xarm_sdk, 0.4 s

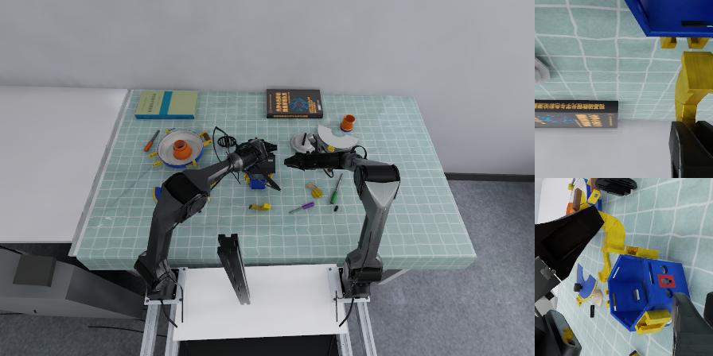R 412 -107 91, 25 84 -48, 19 -53 -83, 15. L 462 15 127, 69 2 -72, -2 100 1, 9. Camera -194 -8 968, 52 -2 -85, -1 -100 2
right.set_servo_cartesian([411.7, -107.5, 90.7, -120.3, -16.8, -7.1])
right.set_gripper_position(127)
left.set_servo_cartesian([462.0, 15.2, 127.0, 179.3, 43.6, -179.2])
left.set_gripper_position(74)

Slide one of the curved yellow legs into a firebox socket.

right.set_servo_cartesian([411.8, -107.5, 90.8, -120.3, -16.9, -7.1])
right.set_gripper_position(132)
left.set_servo_cartesian([462.9, 15.2, 123.8, 179.2, 44.1, -179.6])
left.set_gripper_position(0)
